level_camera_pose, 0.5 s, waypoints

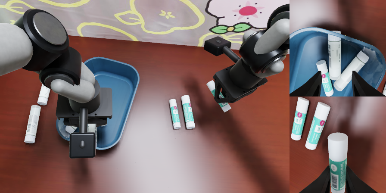R 209 495 228, -14 99 -6, 86 15 48, 18. L -102 498 160, -10 98 -15, -99 -11 -7, 36. Camera 601, 4 91 41, 100 -5 0
R552624307486599494586515548018 L474625290490598485401489493036

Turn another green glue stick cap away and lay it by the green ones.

R557629306485599492590517539011 L475627290491598485401489493037
